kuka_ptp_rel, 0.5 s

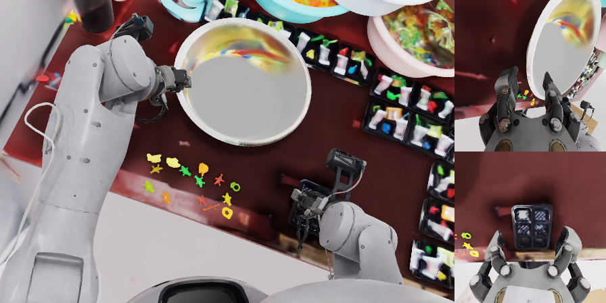R joints -109 -99 76 -123 -110 32 74, 282 -185 44, 38 -17 -91, -41 -91 0, 111. L joints 56 -76 -74 -83 40 25 -74, 514 126 120, 33 -46 -82, 13 -84 52, 46. Camera 151 193 854, 29 -21 -93, -6 -98 20

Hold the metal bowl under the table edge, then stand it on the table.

R: GRIP(109.8)
L: PTP_REL {A1 -1.98, A2 -2.73, A3 2.54, A4 8.71, A5 -1.06, A6 -2.84, A7 6.32}
L: GRIP(0.0)
